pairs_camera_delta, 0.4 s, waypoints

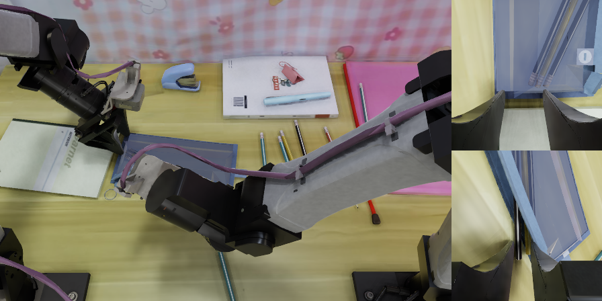R -47 75 642, -42 -20 89, 45 -89 1, 18. L -198 -20 708, 64 51 57, -11 80 -59, 42. Camera 590, 0 -58 -82

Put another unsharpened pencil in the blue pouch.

R: position x=+35 y=+3 z=-40 rotation rx=-3.9 ry=+0.6 rz=+6.8 grip=+1 | L: position x=-9 y=+28 z=+7 rotation rx=-4.0 ry=-2.8 rz=+2.0 grip=-1
